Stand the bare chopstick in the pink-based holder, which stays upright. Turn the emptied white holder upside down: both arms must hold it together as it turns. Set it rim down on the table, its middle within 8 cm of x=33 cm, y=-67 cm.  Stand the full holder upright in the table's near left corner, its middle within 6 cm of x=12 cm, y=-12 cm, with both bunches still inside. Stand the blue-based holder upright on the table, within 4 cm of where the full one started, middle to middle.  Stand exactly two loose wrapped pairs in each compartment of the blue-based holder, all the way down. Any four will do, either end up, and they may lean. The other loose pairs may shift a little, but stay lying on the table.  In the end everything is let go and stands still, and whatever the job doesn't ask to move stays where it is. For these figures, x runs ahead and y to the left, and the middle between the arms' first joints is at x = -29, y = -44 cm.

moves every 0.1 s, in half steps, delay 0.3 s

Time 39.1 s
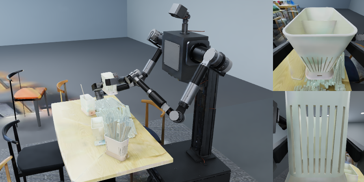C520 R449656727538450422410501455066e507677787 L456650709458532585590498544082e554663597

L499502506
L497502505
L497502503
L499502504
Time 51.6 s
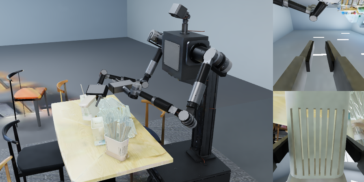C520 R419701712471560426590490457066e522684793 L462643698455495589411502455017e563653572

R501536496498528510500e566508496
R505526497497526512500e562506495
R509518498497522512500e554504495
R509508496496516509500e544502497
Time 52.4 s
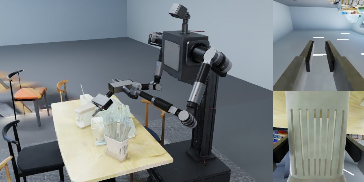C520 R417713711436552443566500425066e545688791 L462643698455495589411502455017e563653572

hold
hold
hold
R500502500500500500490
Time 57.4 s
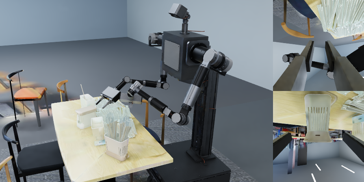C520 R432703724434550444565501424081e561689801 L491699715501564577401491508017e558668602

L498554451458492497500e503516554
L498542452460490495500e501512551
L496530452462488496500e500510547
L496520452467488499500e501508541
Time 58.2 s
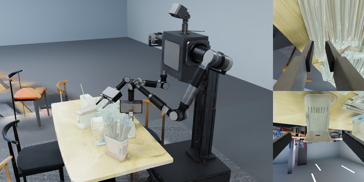C520 R432703724434550444565501424081e561689801 L491719693499597524400499498017e558674622

L500500490492496500500e500502510
Le501500504
hold
hold
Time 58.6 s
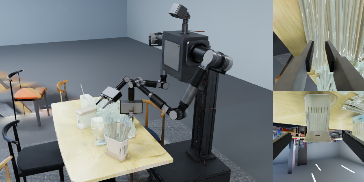C520 R432703724434550444565501424081e561689801 L490720688498599513400499492017e558675627

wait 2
L500510500e504502501
L500530500e510508500
L502532500e512508501
L502516500e506504499
hold
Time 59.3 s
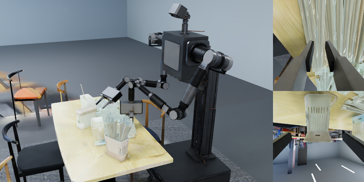C520 R432703724434550444565501424081e561689801 L490722688498599513400499492017e559675627

hold
hold
hold
L497506497500494500500
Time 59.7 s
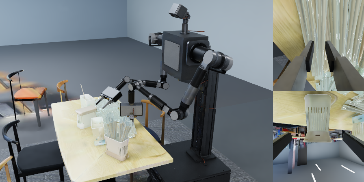C520 R432703724434550444565501424081e561689801 L491724688499599513400500492017e560676628

L493512496500490500500
L496514499
L498514500
L500510500
L500508500
L500508500e508506512
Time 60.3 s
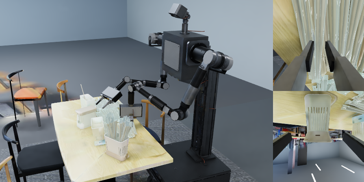C520 R432703724434550444565501424081e561689801 L490727688498599513401500488017e561676628

L500504500500500500495e508506512
L501500504502500498495
L502500500500500500494
L500500500500500500495
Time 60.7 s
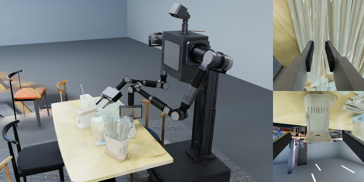C520 R432703724434550444565501424081e561689801 L490729688498599513401499488013e562677629

L500500500500500500495
L500500500500500500495
L500500500500500500495
L500486500500500500506
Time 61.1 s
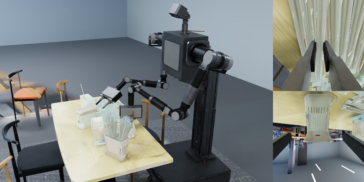C520 R432703724434550444565501424081e561689801 L490729688498599513401500488009e562677629

L500476500
L498474500
L498472500
L500482502
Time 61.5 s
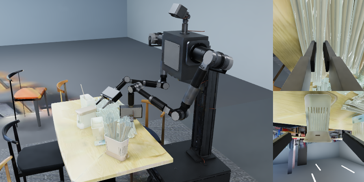C520 R432703724434550444565501424081e561689801 L490727687499599513401500488009e561677629

L500494502
hold
hold
hold
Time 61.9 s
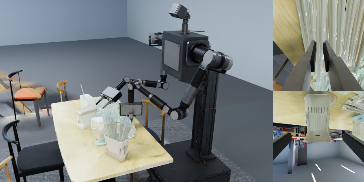C520 R432703724434550444565501424081e561689801 L490723688498599513401500488009e560676629

L496498499500502502500e500500500
L487496495499506506500e498498498
L473490490498510510500e495496497
L460484485495516515500e493496494
L451478481493522521500e492494492
L444472477491526525500e492494492
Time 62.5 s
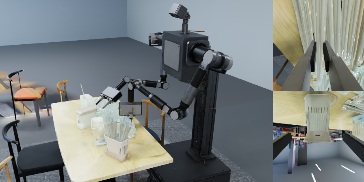C520 R432703724434550444565501424081e561689801 L487722687495599512400496492009e560676629

L434466473488530526500e490492492
L429458470485534530500e488490489
L425450467481534531500e486490489
L424444465477536532500e486488489
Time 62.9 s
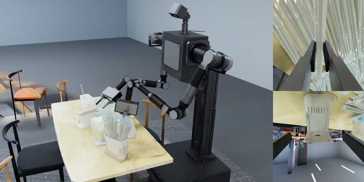C520 R432703724434550444565501424081e561689801 L474716682479597508403478514009e558674628

L422436465474538533500e486488487
L424430465470538532500e485488486
L426424463467538532500e484488488
L432418465465536529500e486488489
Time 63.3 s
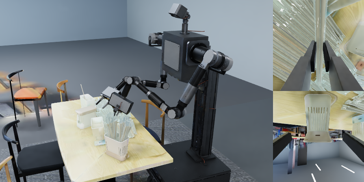C520 R432703724434550444565501424081e561689801 L457704674457590501420461546009e555672625

L435416468463534529500e486488489
L441414469461532528500e486488487
L449416470461528526500e488488487
L455418474464524523500e488488489
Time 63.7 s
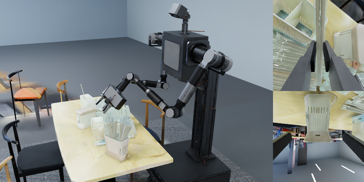C520 R432703724434550444565501424081e561689801 L441686667436577494448463577009e552670623

L462424477465522521500e490490492
L469430481468518517500e492490492
L477442485472514514500e491492494
L482452488477512513500e493494494
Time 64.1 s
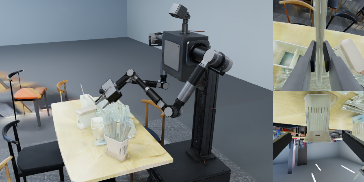C520 R432703724434550444565501424081e561689801 L431668661421560488471480594009e549667620

L488466491482508508500e495494495
L493480494491504504500e496496499
L498492498e498498500
hold
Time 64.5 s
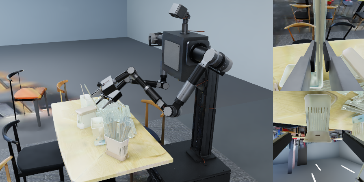C520 R432703724434550444565501424081e561689801 L427657658415551485481496598009e548666619

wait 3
L496522499e509508504
L493582496500496500500e536534512
L500652498e567556521
L517688508e587566523
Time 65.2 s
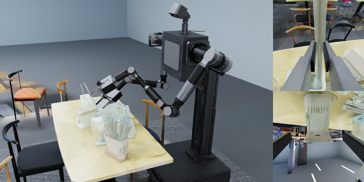C520 R432703724434550444565501424081e561689801 L426656658414548486482497598009e551668620

L532682515499502496500e585558523
L528624514e558536515
L515552505e523514505
L504510501
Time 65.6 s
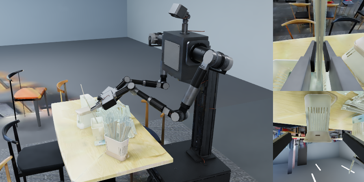C520 R432703724434550444565501424081e561689801 L428692660414549485481497598009e562677623

hold
hold
hold
L500502500500500500514
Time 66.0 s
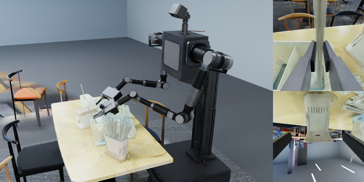C520 R432703724434550444565501424081e561689801 L430697660414549485481498598009e567680624

L500502500500500500507
hold
hold
hold
hold
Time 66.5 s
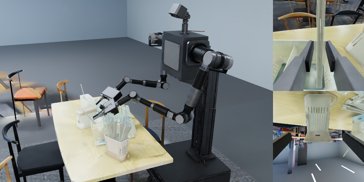C520 R432703724434550444565501424081e561689801 L430698660414549485481498598016e567680624

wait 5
L504494499506496499500e495496493
L515478499524486495500e480488479
L528462504539478488500e464476466
L543456509545474483500e454466457
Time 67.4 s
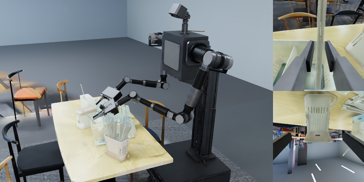C520 R432703724434550444565501424081e561689801 L430699660415551485479495598016e566679623

L554460514539474482500e454462455
L555472512528480484500e463466461
L537480508517490489500e477478474
L514490503505496495500e490490490
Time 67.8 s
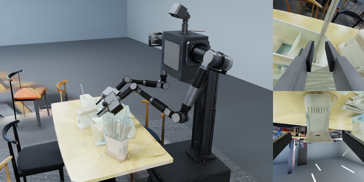C520 R432703724434550444565501424081e561689801 L440691661426565487458469585016e560674617

hold
hold
hold
hold
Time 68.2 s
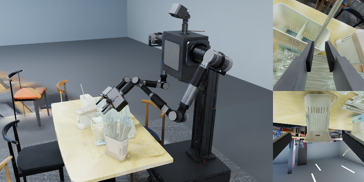C520 R432703724434550444565501424081e561689801 L445689662429570488452466581016e555670613

L503506503502498498500e502502498
L512520511511494494500e505504505
L522538519519486488500e507508516
L536554530525478481500e505510526
L548562541531472478500e508512530
L557568547535468473500e509514535
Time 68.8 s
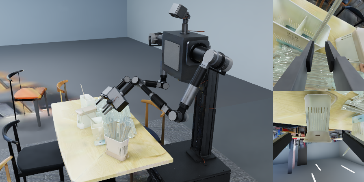C520 R432703724434550444565501424081e561689801 L448693665434574490446462575016e556671614

L568572556535464469500e509512541
L575568561534460466500e509512543
L582564565530460464500e509510545
L584554565528460463500e511510543
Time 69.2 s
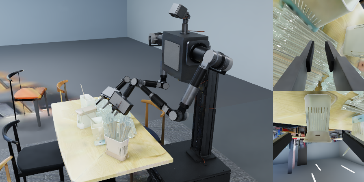C520 R432703724434550444565501424081e561689801 L460708675452588496421459546016e558674622

L584546565525460462500e511508541
L579536560520464465500e510506539
L570526554515470470500e511506533
L560520546512476474500e508504528
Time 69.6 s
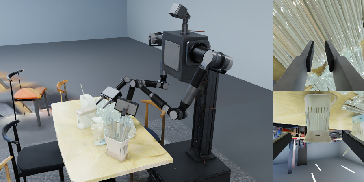C520 R432703724434550444565501424081e561689801 L479721689479598506403478510016e560676630

L544512534508482481500e506504520
L525506518505490489500e503502513
L509502506e501500504
hold
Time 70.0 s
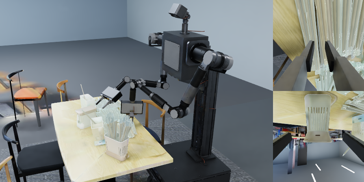C520 R432703724434550444565501424081e561689801 L492725699496599513401497489016e561677636

hold
hold
hold
L496510499500496500500
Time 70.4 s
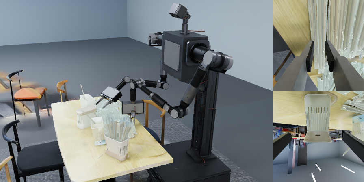C520 R432703724434550444565501424081e561689801 L493725699498599514401500488016e562677637

L494518499500492500500
L497512497
L500512500
L500516500e510506510
L500510500e510506512
L502506502
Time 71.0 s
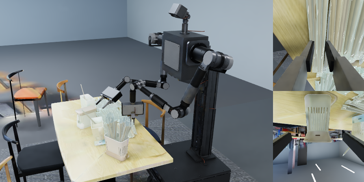C520 R432703724434550444565501424081e561689801 L492728699498599514401500485016e562678638

L500506500
L500504500500500500495
L502502500500500500495
L502502500500500500495
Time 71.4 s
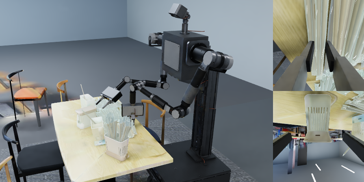C520 R432703724434550444565501424081e561689801 L492730699498599514401500485016e564678639

L500502500500500500495
L500500498500500500495
L502500498498500500495
L502502500498500500495
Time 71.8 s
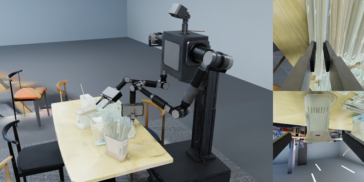C520 R432703724434550444565501424081e561689801 L492730700497599514401499484010e564678639

L500490500500500500506
L500476500
L500474500
L498472500
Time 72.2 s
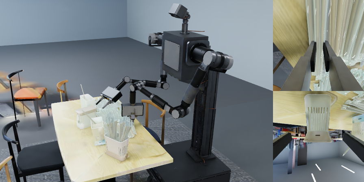C520 R432703724434550444565501424081e561689801 L492730699498599513401500484009e563678639

L498472500
L498482502
L500494502
hold
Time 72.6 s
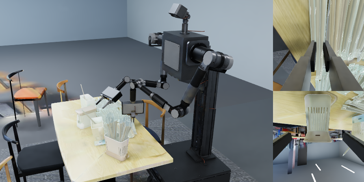C520 R432703724434550444565501424081e561689801 L493724699498599513401500485010e563677640

hold
hold
L497498497500502502500e498500498
L487496493499506504500e497498495
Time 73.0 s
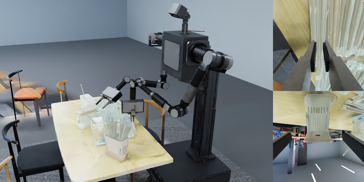C520 R432703724434550444565501424081e561689801 L492723699498599513401500485010e562677640

L476492487498512508500e493496492
L463488480497516514500e492496488
L455484474494520517500e491496484
L446476468491526521500e488494481
L437470462491530525500e486492479
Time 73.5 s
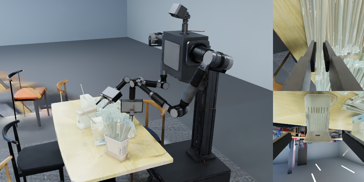C520 R432703724434550444565501424081e561689801 L488721697493599512400494493009e561676638

L432464456488532526500e487492477
L428458454484534527500e485490474
L424452453481536529500e483488474
L425446449477536530500e484488472
